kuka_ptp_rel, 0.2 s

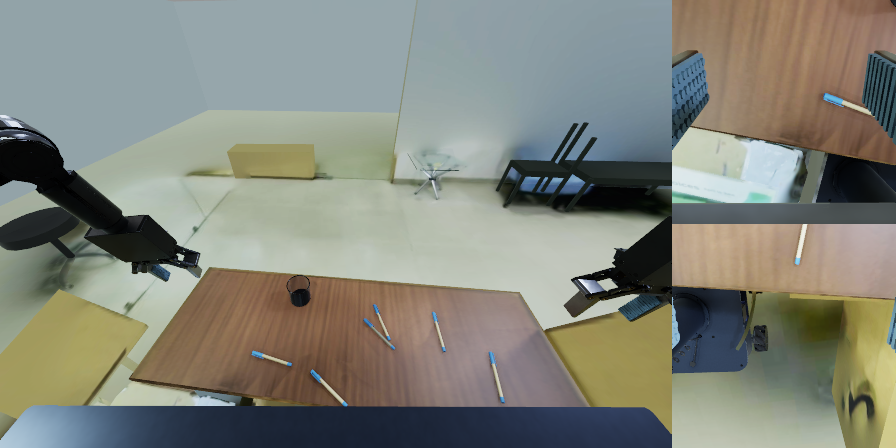R joints 33 -2 -113 104 119 28, 324 -462 436, 3 3 -100, -6 -100 -3, 84. L joints -21 14 -110 85 -95 139, 465 383 370, 25 -2 -97, 10 -99 4, 69. Torso joints 324. Base. Camera 106 -1 820, 78 1 -63, 0 -100 -1

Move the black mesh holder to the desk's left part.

L: PTP_REL {A1 5.83, A2 9.95, A3 6.19, A4 3.08, A5 4.00, A6 -3.47}
L: GRIP(62.0)
